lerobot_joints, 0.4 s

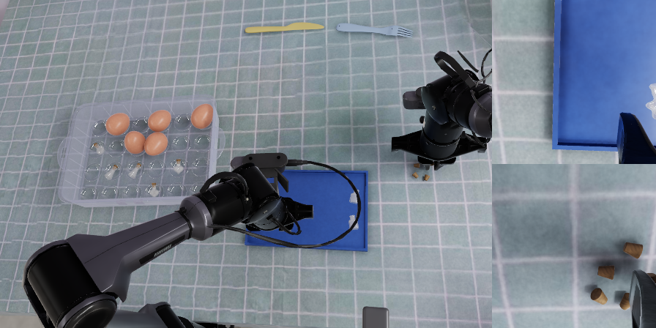R joints 28 111 -72 1 53 29, 319 -132 26, -2 -1 -100, -5 -100 1, 7. L joints -47 85 -46 14 52 -53, 207 142 52, 12 1 -99, 1 -100 -1, 27. Camera -30 7 863, 38 21 -90, 6 -98 -21
{"right_j1.pos": 27.6, "right_j2.pos": 111.0, "right_j3.pos": -71.5, "right_j4.pos": 0.7, "right_j5.pos": 53.0, "right_j6.pos": 29.4, "right_grip.pos": 7, "left_j1.pos": -46.8, "left_j2.pos": 85.3, "left_j3.pos": -46.3, "left_j4.pos": 13.6, "left_j5.pos": 51.9, "left_j6.pos": -52.7, "left_grip.pos": 27}

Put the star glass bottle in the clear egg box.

{"right_j1.pos": 27.6, "right_j2.pos": 111.0, "right_j3.pos": -71.5, "right_j4.pos": 0.7, "right_j5.pos": 53.0, "right_j6.pos": 29.4, "right_grip.pos": 3, "left_j1.pos": -49.5, "left_j2.pos": 88.0, "left_j3.pos": -46.0, "left_j4.pos": 14.8, "left_j5.pos": 49.3, "left_j6.pos": -53.9, "left_grip.pos": 27}
